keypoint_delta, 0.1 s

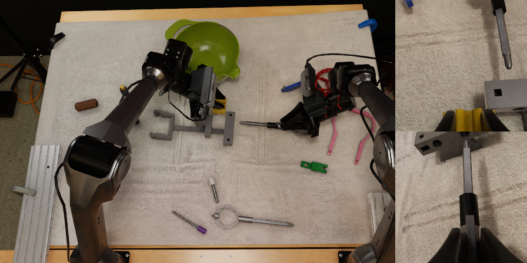R 167 927 385, -82 55 -13, 12 39 91, 14. L -3 905 443, 70 71 -7, -12 2 -99, 19. Camera 968, -6 93 37, 100 7 0

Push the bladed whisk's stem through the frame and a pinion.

R500500500501505513498495488 L499505499501500515496502478
